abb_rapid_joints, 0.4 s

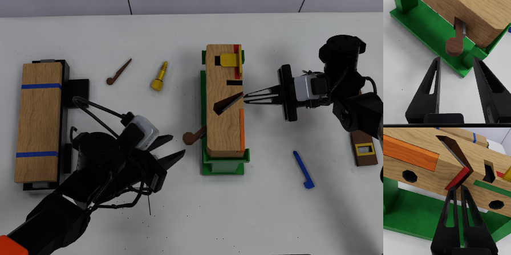R joints 14 122 -71 -23 78 -49, 379 -57 136, -9 99 -9, 95 12 28, 6. L joints -34 83 -40 -17 -20 1, 282 86 149, 48 -73 -49, -75 -63 20, 35. Camera 75 57 913, 30 0 -95, -2 -100 0
T_ROB_R: MoveAbsJ [14.4,122.2,-71.1,-23.2,78.4,-48.6], vmax, fine, tool0;
T_ROB_R: g_MoveTo 5.6;
T_ROB_L: MoveAbsJ [-33.6,83.1,-40.2,-17.1,-20.1,0.8], vmax, fine, tool0;
T_ROB_L: g_MoveTo 34.9;

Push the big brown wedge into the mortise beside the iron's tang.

T_ROB_R: MoveAbsJ [15.1,122.3,-71.2,-22.6,78.1,-48.8], vmax, fine, tool0;
T_ROB_R: g_MoveTo 4.6;
T_ROB_L: MoveAbsJ [-33.6,83.4,-40.0,-17.4,-20.1,0.6], vmax, fine, tool0;
T_ROB_L: g_MoveTo 36.0;
